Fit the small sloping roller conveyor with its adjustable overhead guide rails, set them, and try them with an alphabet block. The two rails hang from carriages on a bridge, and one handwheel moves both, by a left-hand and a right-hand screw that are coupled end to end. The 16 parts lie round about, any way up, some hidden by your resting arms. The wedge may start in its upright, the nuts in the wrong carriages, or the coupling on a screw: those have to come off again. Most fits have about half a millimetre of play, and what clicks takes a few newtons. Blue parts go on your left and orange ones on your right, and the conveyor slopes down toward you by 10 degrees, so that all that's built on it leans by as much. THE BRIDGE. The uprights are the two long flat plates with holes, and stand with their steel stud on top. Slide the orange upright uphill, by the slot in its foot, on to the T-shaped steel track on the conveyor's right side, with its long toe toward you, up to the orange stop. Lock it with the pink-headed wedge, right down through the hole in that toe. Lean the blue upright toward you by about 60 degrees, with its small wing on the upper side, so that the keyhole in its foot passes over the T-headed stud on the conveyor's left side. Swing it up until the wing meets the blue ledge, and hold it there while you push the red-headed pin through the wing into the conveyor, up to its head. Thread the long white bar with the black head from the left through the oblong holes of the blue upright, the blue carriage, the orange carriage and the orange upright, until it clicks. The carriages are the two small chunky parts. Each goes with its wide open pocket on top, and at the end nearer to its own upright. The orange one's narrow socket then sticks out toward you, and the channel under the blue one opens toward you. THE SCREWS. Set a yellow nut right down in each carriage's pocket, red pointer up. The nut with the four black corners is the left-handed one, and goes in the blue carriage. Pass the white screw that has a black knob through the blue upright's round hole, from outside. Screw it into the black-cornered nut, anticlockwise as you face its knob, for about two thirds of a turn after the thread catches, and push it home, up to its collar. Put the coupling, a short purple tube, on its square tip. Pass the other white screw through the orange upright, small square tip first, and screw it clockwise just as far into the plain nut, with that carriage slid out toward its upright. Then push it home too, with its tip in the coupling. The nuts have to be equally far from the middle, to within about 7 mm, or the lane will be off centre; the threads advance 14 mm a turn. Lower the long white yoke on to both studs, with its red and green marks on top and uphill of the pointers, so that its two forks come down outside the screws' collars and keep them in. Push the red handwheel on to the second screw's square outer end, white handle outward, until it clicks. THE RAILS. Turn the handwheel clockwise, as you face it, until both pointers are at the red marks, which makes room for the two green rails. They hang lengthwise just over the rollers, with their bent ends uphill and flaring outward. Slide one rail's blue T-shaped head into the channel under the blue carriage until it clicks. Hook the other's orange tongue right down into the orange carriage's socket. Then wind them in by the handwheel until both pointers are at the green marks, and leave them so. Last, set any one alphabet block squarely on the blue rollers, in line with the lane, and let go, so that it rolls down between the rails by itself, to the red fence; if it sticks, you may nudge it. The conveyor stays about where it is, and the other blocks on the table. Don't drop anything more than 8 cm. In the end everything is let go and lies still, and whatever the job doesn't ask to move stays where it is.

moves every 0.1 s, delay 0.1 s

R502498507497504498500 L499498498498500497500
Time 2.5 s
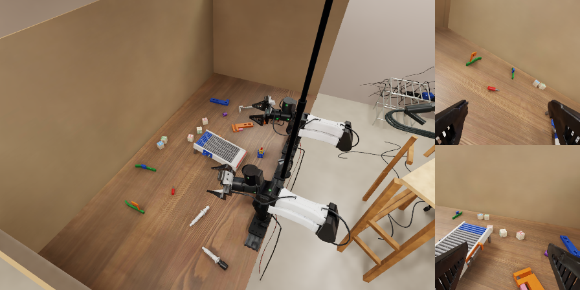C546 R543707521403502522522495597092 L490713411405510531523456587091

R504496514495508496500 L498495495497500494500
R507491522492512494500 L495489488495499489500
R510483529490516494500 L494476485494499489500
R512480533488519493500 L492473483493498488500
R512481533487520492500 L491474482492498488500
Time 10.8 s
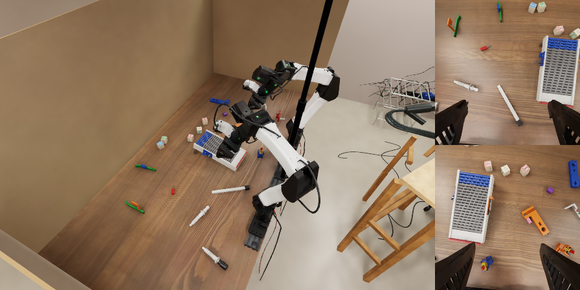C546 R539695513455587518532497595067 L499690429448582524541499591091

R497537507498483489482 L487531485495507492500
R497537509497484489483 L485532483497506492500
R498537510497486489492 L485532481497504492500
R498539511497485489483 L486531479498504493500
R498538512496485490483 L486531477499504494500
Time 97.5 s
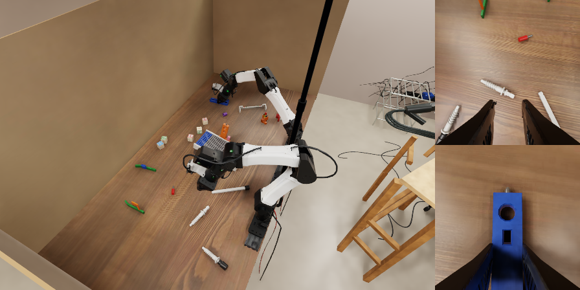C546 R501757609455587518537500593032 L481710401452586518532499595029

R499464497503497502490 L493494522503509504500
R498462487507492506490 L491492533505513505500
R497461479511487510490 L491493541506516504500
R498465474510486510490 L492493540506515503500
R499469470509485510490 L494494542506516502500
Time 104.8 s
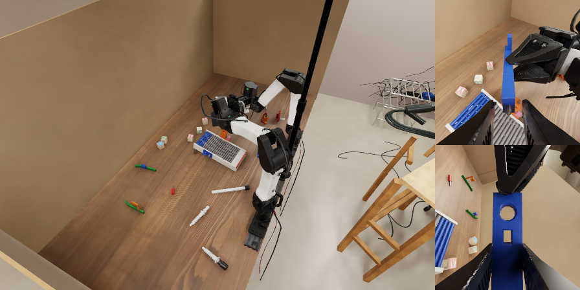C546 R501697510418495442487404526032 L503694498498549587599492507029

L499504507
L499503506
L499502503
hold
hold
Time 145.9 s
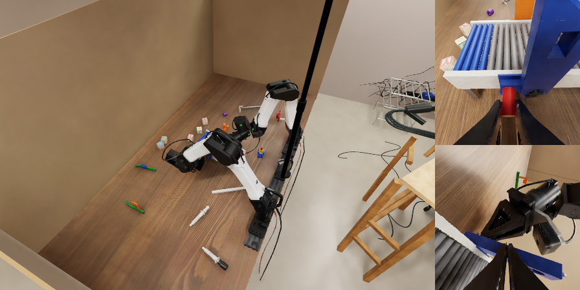C546 R494732470415528456485406468003 L479745476539549578583518447013

R495497511501506501500 L507497506502502499490
R495497510501506502500 L508496507502503499490
R495497510501506501500 L508496507502503499490
R495497511501506501500 L507496507502503499490
R495497511501506502500 L507496507502503499490
R495497510501506501500 L507496507502503499490
R495497510501506501500 L507496507502503499490
R495497510501506501500 L507496507502503499490
R495497511501506501500 L506496507502502499490
R495497511501506501500 L506496507502502499490
R510496510500502500500 L502498503501501500516
R525495511499499499500 L499499499500500500516
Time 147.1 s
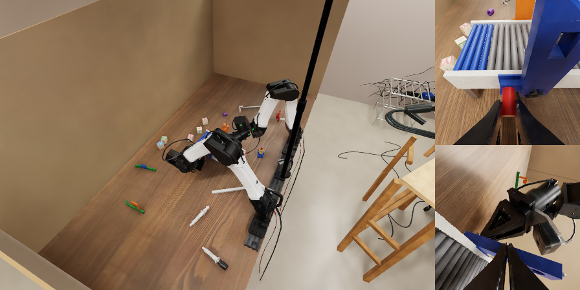C546 R494732470415528456485406468003 L479744476539549578583519447015

R528495510 L498500498500500501513
R530496503499501494505 L485493485500498504500
R536504488498500488505 L477485475501498506500
R535504486497500488500 L473482474502498508500
R531499485495502487505 L473487473500492506500
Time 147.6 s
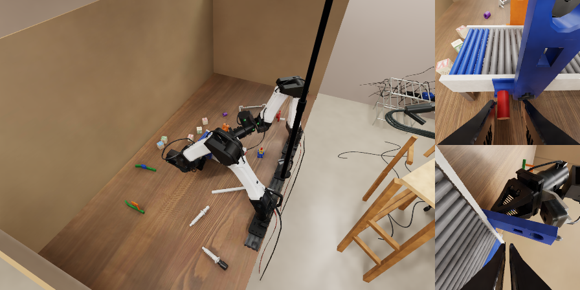C546 R501728479413536467473408470007 L478741472539548578583519447028

R531499485494503484505 L480493473495486501500
R532496484494505483509 L489498472492483495500
R530490484493505484507 L492505471489481490500
R529489485493506484510 L492505466487477490500
R531490486493507484507 L491501461487474491500
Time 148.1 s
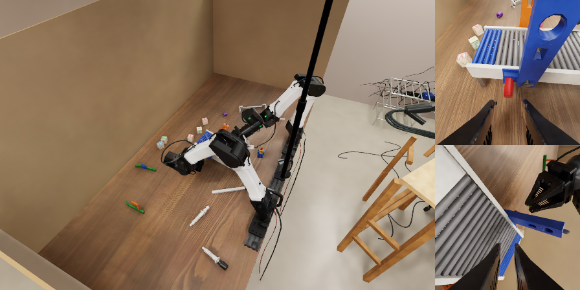C546 R513729480423560479445420476022 L477737465527550582591514461028

R533492486493507483509 L491496458487471492500
R533493486493507483507 L489494458487470492500
R533493486493508483510 L491498457487469490500
R533494486493508483507 L491500457488469490500
R533494486493508482508 L491501456488468490500
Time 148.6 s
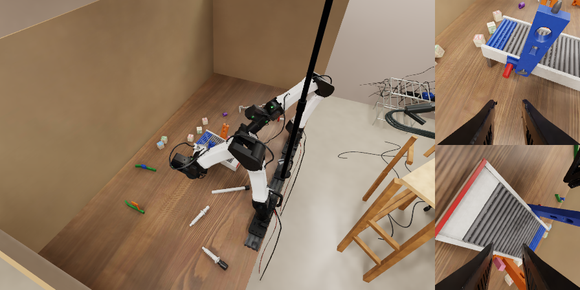C546 R527728482440580490421439487037 L478730452505557582599505490028

R533494487493508482506 L490500456488468491500
R533497487494508481500 L491501456488468491500
R534501487494508480500 L492502455488468490500
R535502485493509479500 L493502454488467490500
R537504484493509478500 L493502453488467490500
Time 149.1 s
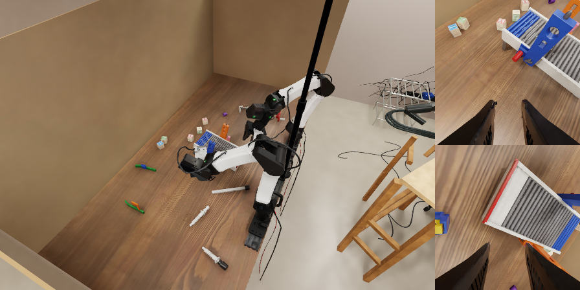C546 R540727484464593499407464501041 L478724440484564575597497522028

R538502483493509478500 L492502453488467491500
R538500483492509478500 L492502453488467491500
R536500486494508478500 L492500452489467492500
R535501487494508478500 L490496452489466493500
R529513486494505483500 L489493451489466494500
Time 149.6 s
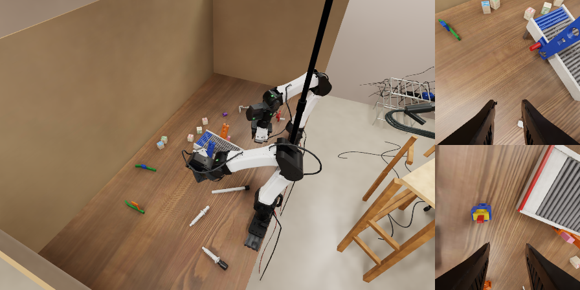C546 R552726487489599506402488515041 L479719428468572562585493553028

R523524484493503487500 L488490451489466495500
R520522484493501490500 L487487450489466496500
R521519486494499490500 L487483450489466497500
R519513486494498492500 L489484452489467497500
R518512485494498492500 L490485455490470498500
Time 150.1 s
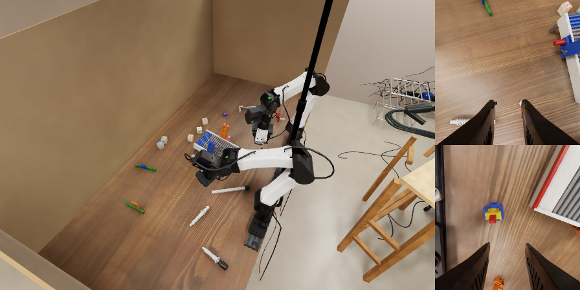C546 R553729487493600506402492519041 L481715416458579545565492575028

R518512486494498492500 L489488460491474499500
R518512486494498492500 L490490464491477499500
R515509487494497494500 L491491467492480499500
R510505489495498496500 L491491468492482499500
R506502492496499497500 L491491470492483500500
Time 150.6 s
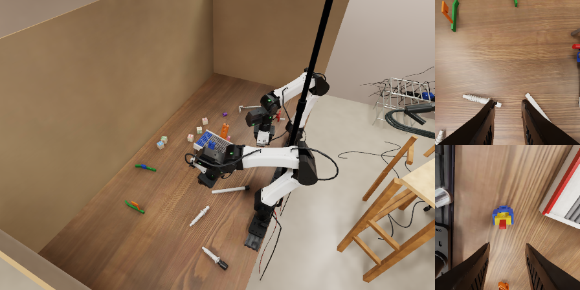C546 R557732484499600502402499518041 L482712409454583532549494587028

R502501496 L491492471492484500500
R501501498 L491493474493486501500
L492494475494486500500
L494495474494486499500
L493495475494487499500
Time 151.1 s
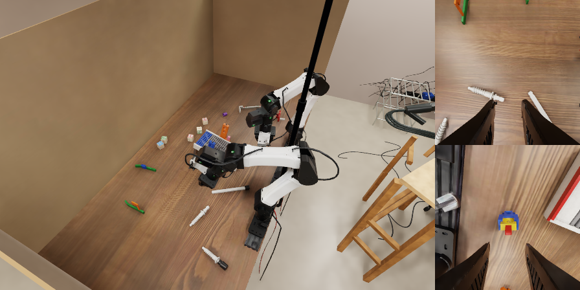C546 R557732483500600499402500518041 L483711407454585527542493591028

L492495478494489500500
L491495480495490501500
L491496480495491501500
L491496481494492501500
L491496481494492501500
